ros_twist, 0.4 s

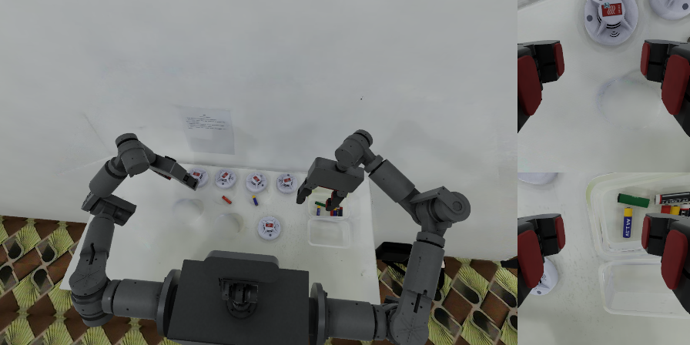R 484 -237 81, 2 15 -99, -10 -98 -15, 106. L 526 333 98, 28 -12 -95, -38 -93 1, 106. Camera -135 -40 1271, 53 4 -85, 9 -100 1

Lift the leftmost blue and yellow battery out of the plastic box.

right_twist: {linear: {x: 0.002, y: 0.052, z: -0.006}, angular: {x: 0.15, y: -0.02, z: 0.02}}
right_gripper: {position: 0.106}
left_twist: {linear: {x: 0.000, y: 0.000, z: 0.000}, angular: {x: 0.00, y: 0.00, z: 0.00}}
left_gripper: {position: 0.106}
